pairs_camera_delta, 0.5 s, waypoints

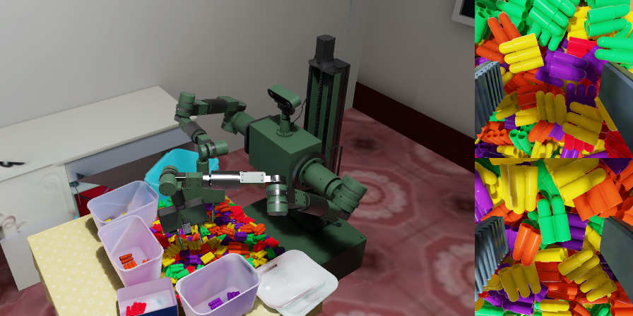R -125 221 1782, -2 85 53, 99 -4 10, 61. L -157 284 1631, 19 84 52, -95 28 -11, 62. Base. Camera 1306, 0 -83 -56

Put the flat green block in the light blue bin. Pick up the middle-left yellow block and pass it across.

R: position x=+1 y=+0 z=+0 grip=+1 | L: position x=+45 y=+32 z=+11 rotation rx=+1.8 ry=-8.7 rz=-15.0 | base forward=+0 left=+0 turn_left=+0.0
